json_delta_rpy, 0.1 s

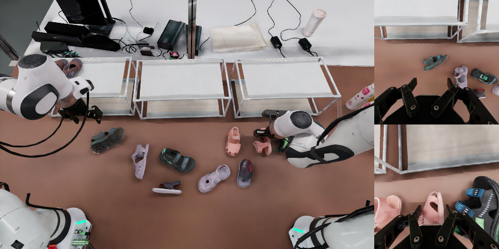R 447 -376 42, 27 2 -96, -1 -100 -3, 72. L 394 439 253, 0 0 -100, 3 -100 0, 85. Camera 6 6 1012, 46 2 -89, 3 -100 0

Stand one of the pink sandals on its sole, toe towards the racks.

{"right": {"grip": 0.38}, "left": {"grip": 1.00}}
